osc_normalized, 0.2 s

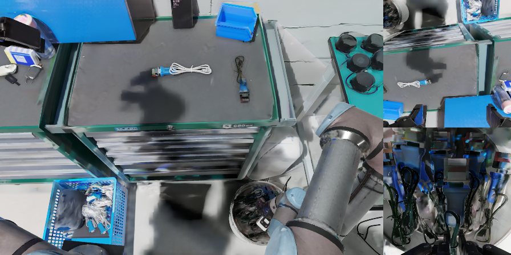R 254 -222 -493, -11 29 -95, -93 -38 -1, 14. L 374 353 417, 48 -2 -88, 3 100 -1, 88. Camera 77 13 751, 43 7 -90, 9 -100 -4

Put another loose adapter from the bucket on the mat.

[0.041, -0.023, 0.035, -0.011, 0.006, -0.010, 1.00, 0.000, 0.000, 0.000, 0.000, 0.000, 0.000, -1.00]
